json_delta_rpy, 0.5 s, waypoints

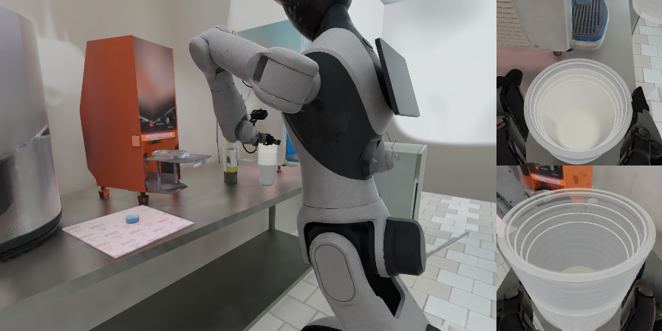R 293 -293 353, 67 74 -5, 74 -67 0, 91. L 361 -201 198, 10 -96 -25, -99 -11 -1, 93. Camera -350 797 335, 63 -75 -20, -77 -64 0

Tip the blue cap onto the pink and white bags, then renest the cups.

{"right": {"position": {"x": 0.0, "y": 0.0, "z": 0.1}, "grip": 0.67}, "left": {"position": {"x": 1.4, "y": -0.1, "z": -12.5}, "rotation": {"roll": -0.1, "pitch": -0.5, "yaw": 0.0}, "grip": 1.00}}
